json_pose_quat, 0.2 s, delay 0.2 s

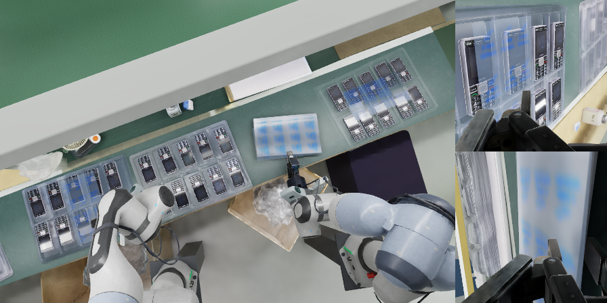R 425 -152 39, 91 -2 -41, -41 0 -91, 27. L 273 589 188, -16 82 -55, -10 54 83, 70. Camera 319 131 1272, 13 -2 -99, -14 -99 0
{"right": {"position": [0.425, -0.152, 0.039], "rotation": [0.381, -0.588, 0.598, -0.390], "gripper": 0.027}, "left": {"position": [0.273, 0.589, 0.188], "rotation": [0.048, 0.085, -0.878, -0.469], "gripper": 0.070}}

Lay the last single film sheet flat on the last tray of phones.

{"right": {"position": [0.427, -0.154, 0.046], "rotation": [0.379, -0.589, 0.599, -0.388], "gripper": 0.017}}
